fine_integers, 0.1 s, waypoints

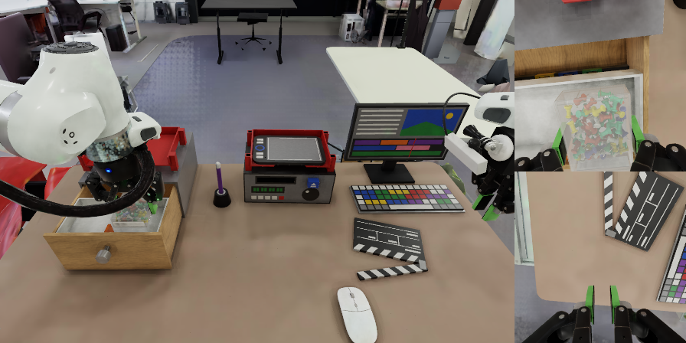R 373 -408 201, 0 0 -100, 99 13 0, 22. L 454 268 129, 7 1 -100, 0 -100 -1, 70. Camera -9 15 598, 78 -1 -62, -1 -100 0
37321,-40812,20123,-20664,-23602,-30,2202,45372,26796,12921,-31302,27,-1111,6959

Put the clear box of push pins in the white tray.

37335,-40754,20196,-20663,-23654,-88,2316,45300,26681,12548,-31329,17,-1114,2975
